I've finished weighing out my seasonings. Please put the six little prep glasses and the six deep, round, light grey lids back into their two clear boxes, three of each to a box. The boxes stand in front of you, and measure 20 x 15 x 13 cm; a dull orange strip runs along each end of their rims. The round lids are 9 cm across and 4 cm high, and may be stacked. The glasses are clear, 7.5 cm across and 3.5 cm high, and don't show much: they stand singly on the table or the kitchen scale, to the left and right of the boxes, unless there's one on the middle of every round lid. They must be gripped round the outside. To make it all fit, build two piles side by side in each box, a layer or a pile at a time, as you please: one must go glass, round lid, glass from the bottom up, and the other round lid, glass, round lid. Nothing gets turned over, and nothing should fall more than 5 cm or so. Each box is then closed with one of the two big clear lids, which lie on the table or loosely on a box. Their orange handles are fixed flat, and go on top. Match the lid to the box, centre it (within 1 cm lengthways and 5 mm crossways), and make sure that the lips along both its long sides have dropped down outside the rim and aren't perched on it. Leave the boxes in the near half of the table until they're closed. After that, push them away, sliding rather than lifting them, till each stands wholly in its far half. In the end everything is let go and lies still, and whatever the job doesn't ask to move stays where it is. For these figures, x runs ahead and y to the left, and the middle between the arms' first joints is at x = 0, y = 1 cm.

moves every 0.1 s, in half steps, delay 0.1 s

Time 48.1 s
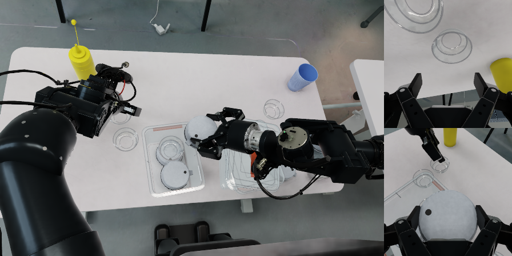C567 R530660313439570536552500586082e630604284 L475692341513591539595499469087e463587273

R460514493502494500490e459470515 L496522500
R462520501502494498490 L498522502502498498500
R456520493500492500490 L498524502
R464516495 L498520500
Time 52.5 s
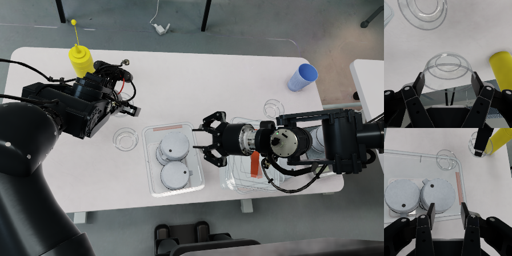C567 R532662307443579524488463592042e622579288 L477682337515591539594499466079e458577271

R567484495523472488500 L545458459502506498500e476462478
R569486495523472488500 L545466455e479470480
R569490493523472488500 L550474450500504498500
R569490495523472490500 L550480450500506498500
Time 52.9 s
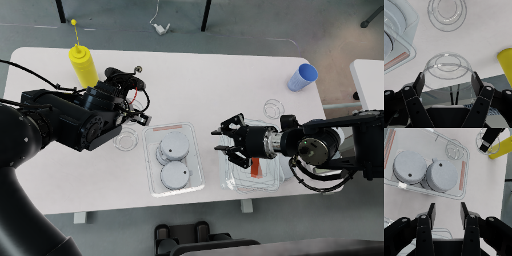C567 R545660306445579525466450580041e629569285 L486675327516591539593499463079e455569267

R569494493521472488500 L552484452502506498500
R571496493521474488500 L554488450500506498500
R569496493523474488500 L554490448
R569498493523474488500 L554492448502506498500
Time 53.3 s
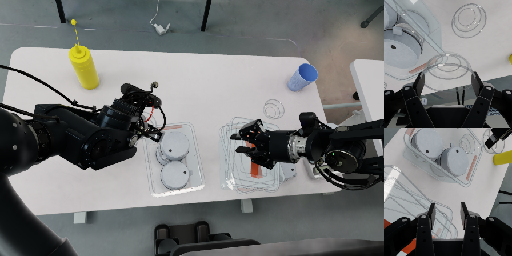C567 R559659304446580527446443561041e637563280 L496672317518591538592499460079e454566266

R567496495523472490500 L556496446500508500500
R569498495521474490500 L554498446500506500490
R542498499513486493500 L536498469
R540498497513486493500e532496476 L537500465500504498504
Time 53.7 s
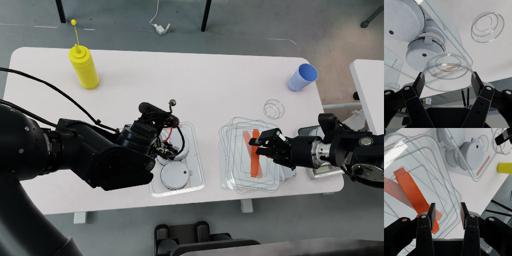C567 R572659302447580529432440541041e645559274 L505672307519590538590499457079e457566268

R555496494519476491500e543494467 L543498457500504498500
R571500493521476490500 L556500442498508498500
R562500497521476490500 L550500450500506500500e552488524
R540500497513486493500 L535500464e555480522
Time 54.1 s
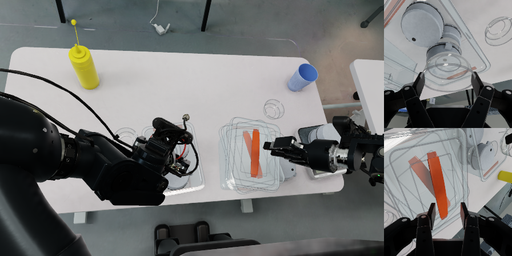C567 R584659300447579530421441517041e652557268 L514672297521590538589498455079e461566271

R534502499510488495500 L526498478
R532504496512486495500 L521498482500504500500
R534506499510488495500 L522500480e539486511
R526504502508490497500 L517500485e547480510
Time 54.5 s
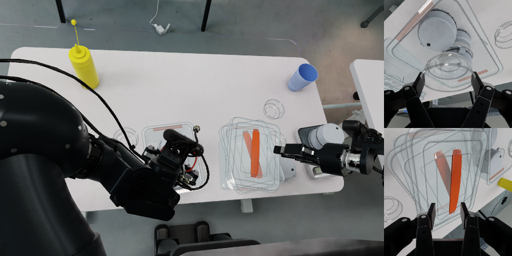C567 R590660299447579531418443506041e656557264 L518672293521590537588499453079e468564273

R518502503506496498500 L513496491
R514506503506498498500 L511498493
R510510501506496496500 L508502495e536486505
R510512499504494496500 L511502493500502500500e544484505
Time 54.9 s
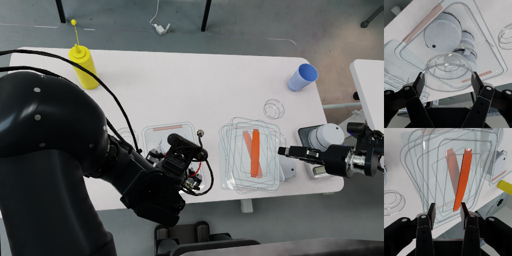C567 R593661300447578533417444499041e657557263 L520672291521591537588499453079e474562275

R510512499504494498500 L510500495
R512512501504496498500 L511502493
R510510501 L506502494
R506506502 L504500496e522492502
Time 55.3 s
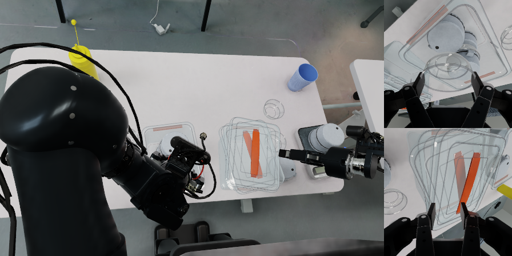C567 R594663299447578533416445495041e657558264 L521673289521591537588499452079e480560275

R502502504 Le520490499
hold
hold
hold
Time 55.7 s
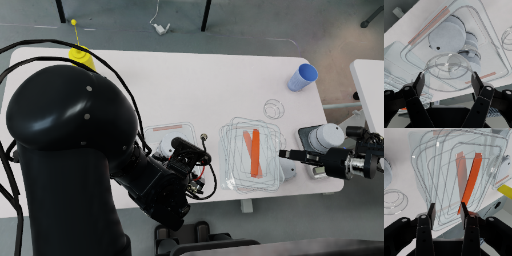C567 R595663299447578533416446495041e657559264 L522673289521591537588499452079e482560276

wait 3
L504514500
L506530500
L502550498
L498562498
L496558496
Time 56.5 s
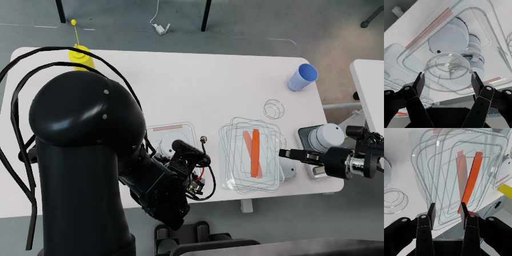C567 R595663299447578533416446495041e657559264 L523679290522590538588499452079e484566277

L498548494
L500530496
L500520498
L500510500500500500514
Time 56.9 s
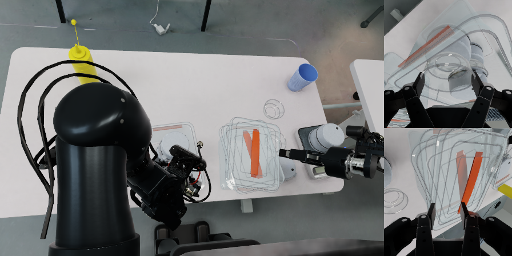C567 R595663299447578533416446495041e657559264 L522687289521590537588499452079e486573279

L498504500500500500509
L498500500500500500507
hold
hold
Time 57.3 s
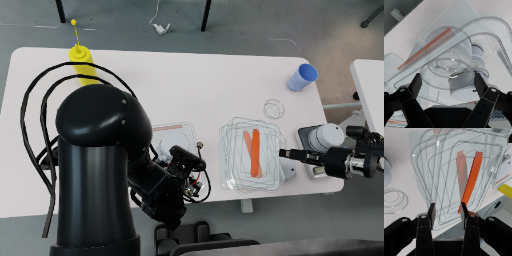C567 R595663299447578533416446495041e657559264 L523688289521590537588499452087e486574279

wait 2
L500480500500500496500
L500458500498500494500
R502500500 L506438506495498488500
L513428511493496481500
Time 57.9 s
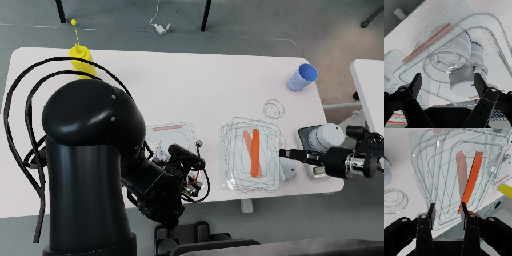C567 R595663299447578533416446495041e657559264 L523683288525590535587495452087e483569278

L513432513495494480500
L529444518495494480460
L546452523493496479460
R500500500 L556452530495496480464
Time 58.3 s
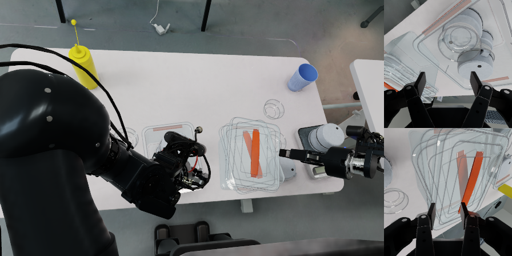C567 R595663299447578533416446495041e657559264 L528671290536588531587480455066e474560274

L532470522497496488483
R500502500 L537482521497498488494
L554486524493498483500
L568484529493496479500
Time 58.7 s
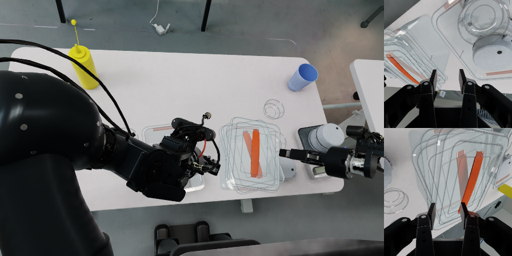C567 R595663299447578533416446495041e657559264 L537665295546584530585469458040e473559273

L543492517495498488500
R500500500 L539500513495498490500
L545500517493498487500e501530510
R502500500 L547500517495498486500e503532510
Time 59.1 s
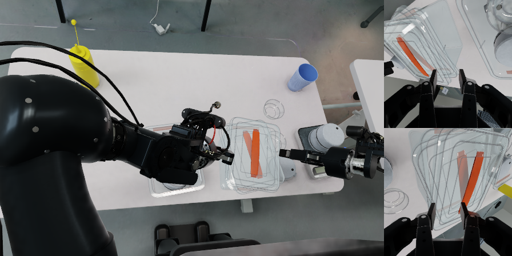C567 R595664299447578533416446495041e657559264 L547663300553580528582459461040e474563275

L537502515495498488500
L529502508495500492500
L524502506496500494500
L520504505
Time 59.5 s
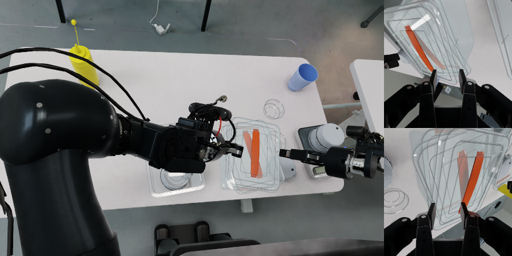C567 R595664299447578533416446495041e657559264 L554662303559576526579451463040e475567276

L518504503498500496500
L518504503498500496500
L516504503496498496500
R500500502 L516504503
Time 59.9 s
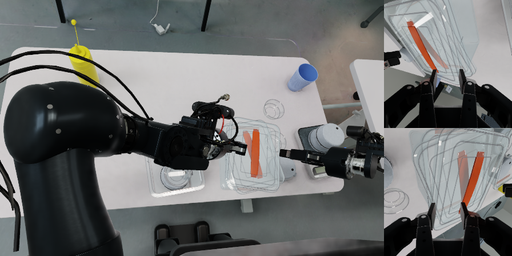C567 R595664299447578533416446495041e657559264 L557663304561575526578449464040e476569277

L514504501498500496500
L510502499
L504502498
hold
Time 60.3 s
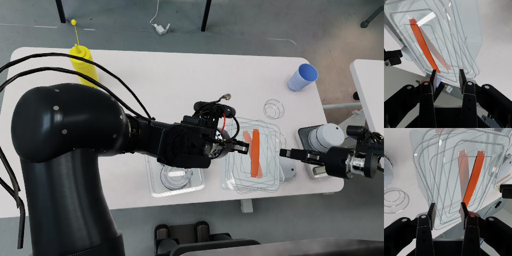C567 R595664300447578533416446495041e657559264 L559663305563574525577447465040e477571277

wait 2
R498514498 L504514500
R496528498 L506528500
R496536498 L502536498
R498536498 L500536496
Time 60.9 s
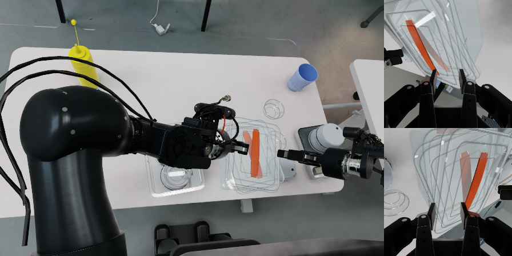C567 R595667300447578533416445495041e656561266 L560667305563573525577447465040e478573278

R494522498 L504522496
R490508499 L512508495
R488500501 L514500497
R488498501 L514498495e498514500
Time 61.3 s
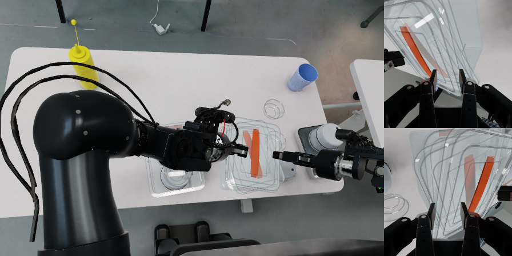C567 R593670300447578533416446495041e655564270 L561670304563574525577447465040e480576279

R486496497 L515498493e494514500
R480492497 L517496487
R482480497500496502500 L515484487
R484468495502494502500 L515470487
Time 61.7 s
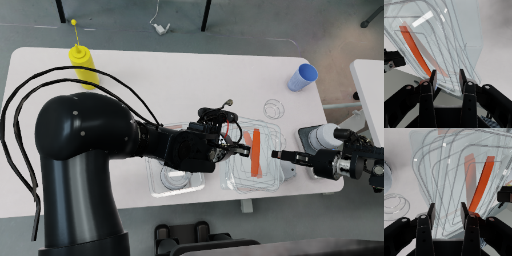C567 R593670300449579533415447496041e654564270 L562670305561575527578448466041e479578279

R486472499502496504500 L515472489
R486484501 L515482491
R486490499 L515490491
R486490501 L515490491
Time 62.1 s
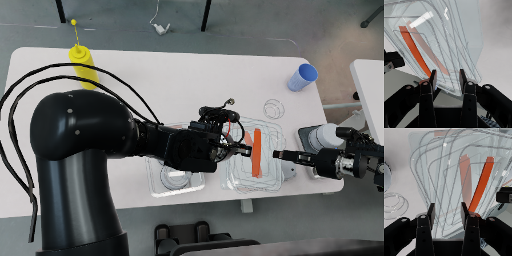C567 R593668300449580532415447496042e654561269 L562668304561575526579448466042e478575278

R486490501 L515490491
R486490501 L515490491
R486490501 L515490491
R486490501 L515490491
R474478502504494504500 L501478490498500496500
R460466501504492504500 L487464487498498496500
R436468501502488502500 L465466487500494496500
R422476500502486502500 L449472486500492496500
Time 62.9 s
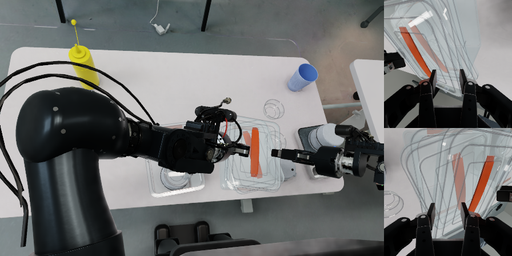C567 R589665300448580532415447494042e652560269 L558665303560575527579448468042e475573277

R430480499502486504500 L457482487500494496500
R430486499502488504500 L457484489500494496500
R420490500502486504500 L447488486500492496500
R426490499502486504500 L455490487500494496500
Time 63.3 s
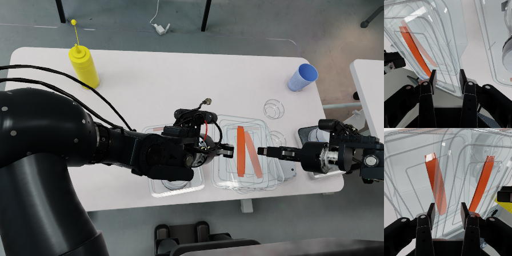C567 R577664300447580528416448488042e645559274 L546663302558575532582449473042e466570274

R428492497502488504500 L455490487500494494500
R420492496502488504500 L447488486500494494500
R426492497502488504500 L455490487498494496500
R426492499502486504500 L455490489500492496500
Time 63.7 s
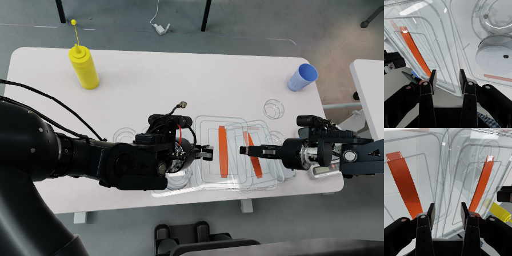C567 R564663300445580524417447483042e636561279 L533663300556575535583448479042e457568269

R420492498502486504500e460516519 L449488486500492496500e447498460
R428492495502488504500e467516516 L457490489500494496500e453500462
R426494495500488504500 L455492489500494494500
R418496494500488504500 L449496486500494494500
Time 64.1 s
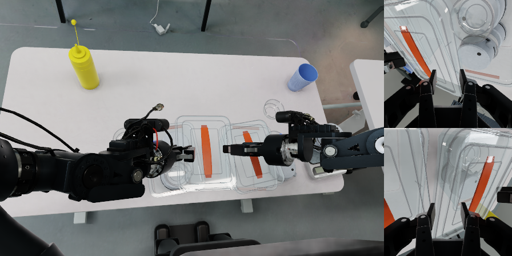C567 R553664301443580521418448477042e628563283 L521663298553575539584449484042e448567262

R426494495502488504500 L457496487500494496500
R434500493502488504500 L465500487500494496500
R440506496500490504500 L471504488500496496500
R444506494500492504500 L477506490498496496500
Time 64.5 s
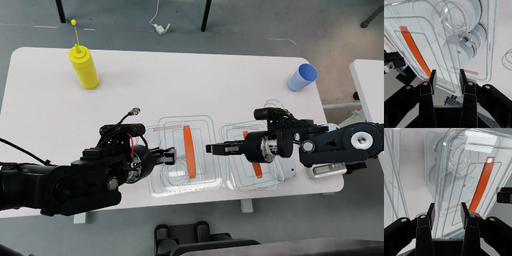C567 R541665301442580517420448472042e620566285 L510665297551575542585449489042e442567255

R452502494500492504500 L484502493500498494500
R463500491500494504500 L492498493
R471502492500496506500e496522506 L500502494500500496500
R477506492500496506500e500524506 L506504496
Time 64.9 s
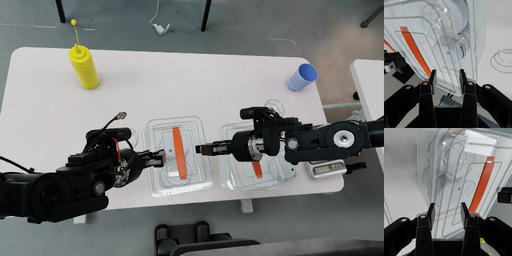C567 R535667301442580516420448469042e615569286 L504667296550575543585448491042e440568252

R478506494500496504500 L510506497500500496500
R478504494500496504500 L510506497
R479504492500494504500 L510506495
R479506492500494504500 L510506495500502496500
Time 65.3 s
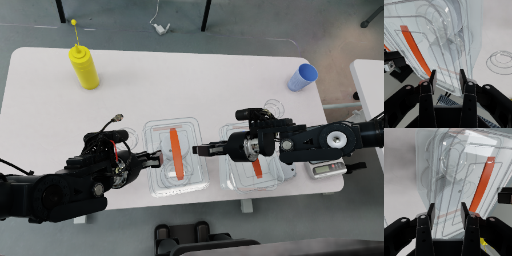C567 R534670301442580515421448468042e614573287 L503669296549575544585448493042e440569252

R480502493500496504500e504522504 L512504495
R483498491e508516503 L514498495
R484492493498498506500 L516492497502504496500
R486490493 L518490499502504494500
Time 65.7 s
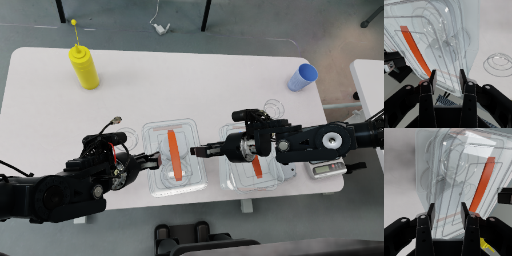C567 R533672301442580514421448467042e614575288 L502671295548575544586449494042e440570253

R486490493 L518492497502504494500
R484490493 L516492497
R485490491 L516490497
R484490493 L516490497
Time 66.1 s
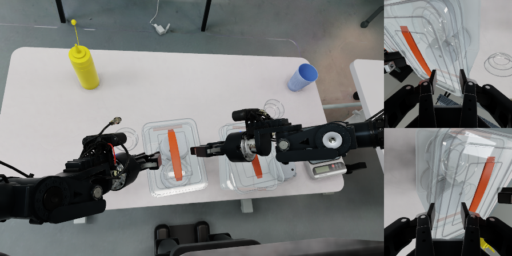C567 R533672301441580514421448467042e614576288 L502671295549575545585448494042e440571253

R484490493 L516490497
R484498493 L516500497
R482508493 L514510495500502496500
R483512491 L516514495
R485510491 L518510495
R486506493 L518506497
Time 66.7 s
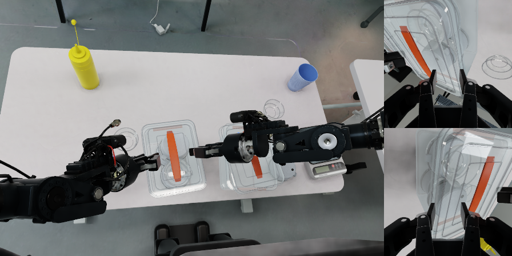C567 R532675301441580514421448467042e614578288 L501674295548575545586449494042e440573254

R486506493e508524503 L518506499
R492502495e516522503 L514502499
R498500498 L510498501
R502498502 L504498500
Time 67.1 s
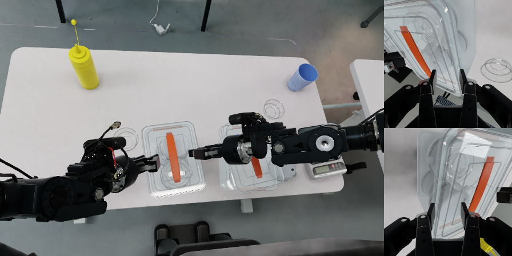C567 R532677301441579514422447467042e615581289 L501677295549575545585448494042e440575255

R504500502 L498500500
R512490503 L488490497
R522482504 L480480495
R526470506 L492468499
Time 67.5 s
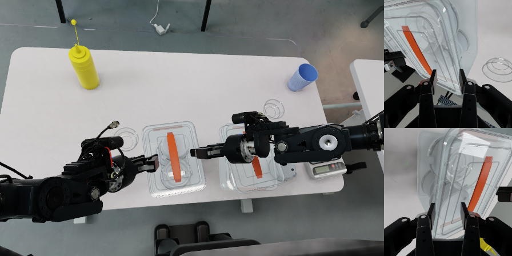C567 R534676301439578513423446467041e618581288 L501675294551574544584447492041e440574254

R526462504 L512462501
R544466505504498500500e551476490 L542466503
R564474507e565480487 L564474505498498498500
R562484507502500500500 L564480501
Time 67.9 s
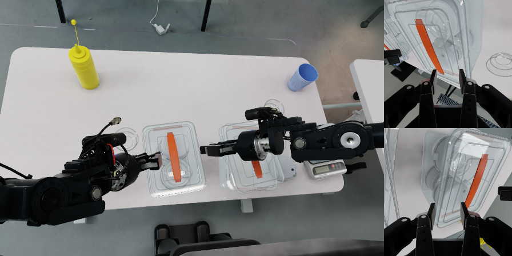C567 R541669302439578513424446465041e625576287 L504669295550574545584447494040e440570253

R562490507504500500500 L566490499
R570494505 L570496501498502498500
R576498508504500500500 L578498498e533526541
R574498507 L576500498498502496500
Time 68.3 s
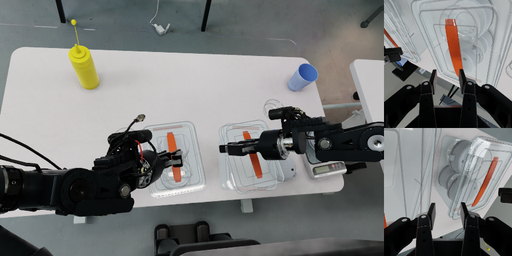C567 R554668303438577514424447463041e636573283 L518667296551574545584446494040e446572260

R576500506502500500500 L579502496
R576500508504500500500 L575504495496500498500
R576500508 L576502498
R576500506504502500500 L576502498
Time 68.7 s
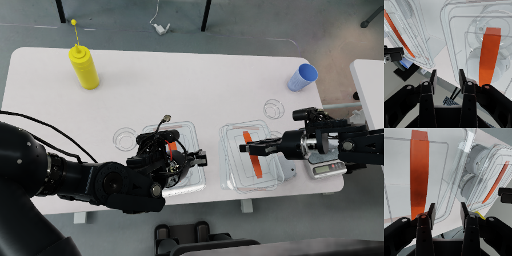C567 R569668304438577515425447460041e646571278 L532667297552573544583444496040e454578268

R574500507 L578502498498502498500
R568500505502500500500 L572502497e543534521
R560498508e539502467 L560502498e535532517
R550498508504502500500e534504472 L548504496496500498500
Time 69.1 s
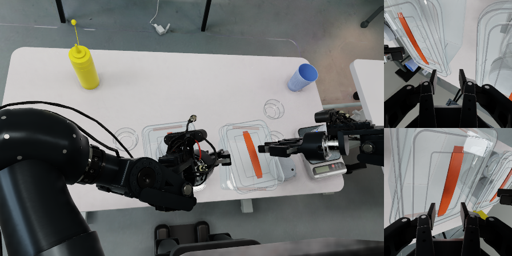C567 R584668305438576516425448459041e655570272 L548667297553573544582443496040e464583274

R540500505 L538504499
R532502502 L528502500
R526502504 L522502500
R522504504502500500500 L520504499
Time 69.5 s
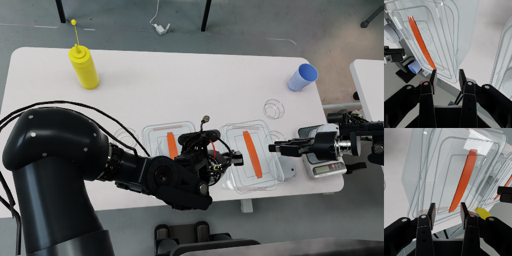C567 R589667305437576518426448459041e659570268 L554667297553573543582442496040e469586276

R520504501 L516504499
R518504501 L514504499
R518504501 L514504499
R518506501 L516504499
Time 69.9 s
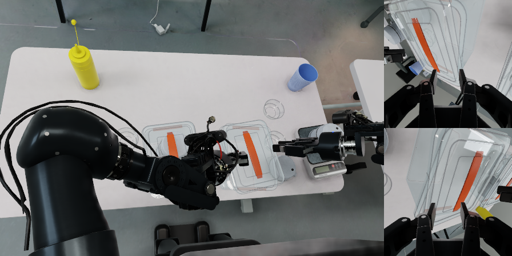C567 R592668306437575518426448458041e660570267 L557668298554573543581442496040e472587277

R514504501 L512504499
R508502501 L506502498
R504502500
R504502500
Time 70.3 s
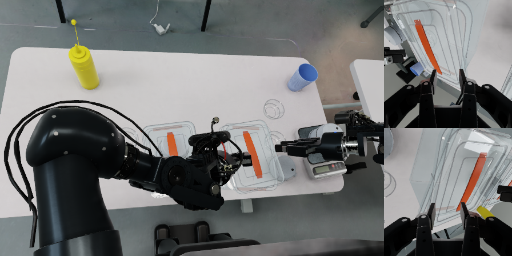C567 R594668306437575518426448458041e661571267 L559668297554573543581442496040e474588277

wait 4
R498514500 L500514502
R496526500 L500528504
R494532498 L498536502
R496530500 L500536498
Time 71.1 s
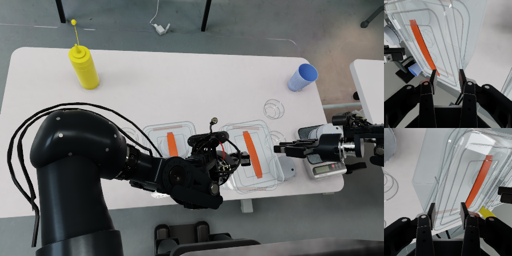C567 R594672306437575519425448458041e660572268 L559671298553573543581442497040e474590277

R490518497 L506522498
R484506497 L512508499
R480498495 L516498501e502512498
R480498493 L516496501e502510498
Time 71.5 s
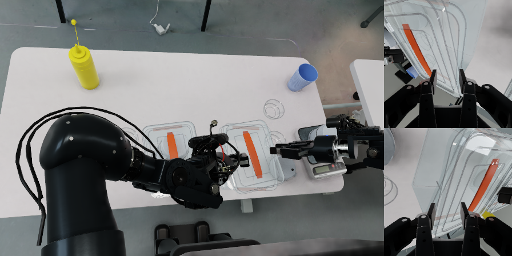C567 R593675306437576519425448458041e659574270 L560675299553573543582442497040e476593277

R482496493 L514496499
R477492490 L516494497
R477478490 L514478497500504496500
R477464490 L512464497500504496500
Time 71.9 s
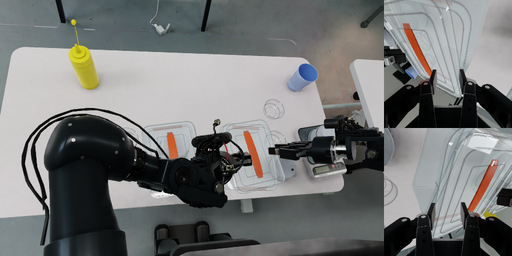C567 R592675305439577520424450459041e658574270 L561675299552574543582443498041e476593277

R455456489500502506500 L486452501502508496500
R433456487500504506500 L462452501502512494500
R437466485500500506500 L466464505502508494500
R431476485502500504500 L460478505504506496500
